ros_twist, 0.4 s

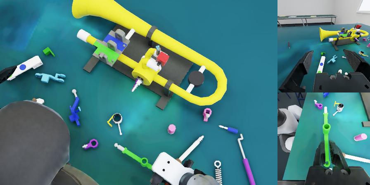R 150 -160 53, 13 69 -71, 99 -17 1, 10. L 233 282 176, 90 -35 -27, -36 -93 3, 82. Camera 6 -175 949, 33 14 -93, 40 -92 0

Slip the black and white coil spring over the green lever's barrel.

right_twist: {linear: {x: 0.000, y: 0.000, z: 0.000}, angular: {x: 0.00, y: 0.00, z: 0.00}}
right_gripper: {position: 0.000}
left_twist: {linear: {x: 0.000, y: 0.000, z: 0.000}, angular: {x: 0.00, y: 0.00, z: 0.00}}
left_gripper: {position: 0.082}
